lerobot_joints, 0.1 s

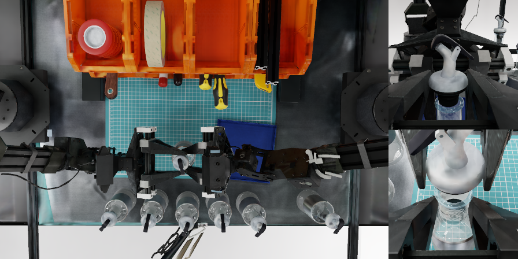R joints 19 14 32 51 -20 -39, -118 27 123, -3 86 -51, 100 3 -1, 27. L joints -27 20 49 -28 -81 10, -117 30 179, 1 -98 18, -100 -1 1, 31. Camera -1 4 866, -7 0 -100, 1 -100 0
{"right_j1.pos": 19.5, "right_j2.pos": 13.7, "right_j3.pos": 32.0, "right_j4.pos": 51.0, "right_j5.pos": -19.9, "right_j6.pos": -39.2, "right_grip.pos": 47, "left_j1.pos": -27.0, "left_j2.pos": 19.8, "left_j3.pos": 49.2, "left_j4.pos": -27.9, "left_j5.pos": -81.3, "left_j6.pos": 9.8, "left_grip.pos": 55}

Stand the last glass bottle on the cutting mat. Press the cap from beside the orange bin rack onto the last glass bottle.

{"right_j1.pos": 19.3, "right_j2.pos": 13.8, "right_j3.pos": 32.2, "right_j4.pos": 52.4, "right_j5.pos": -19.6, "right_j6.pos": -40.3, "right_grip.pos": 24, "left_j1.pos": -27.0, "left_j2.pos": 19.2, "left_j3.pos": 48.7, "left_j4.pos": -28.1, "left_j5.pos": -81.6, "left_j6.pos": 10.2, "left_grip.pos": 35}
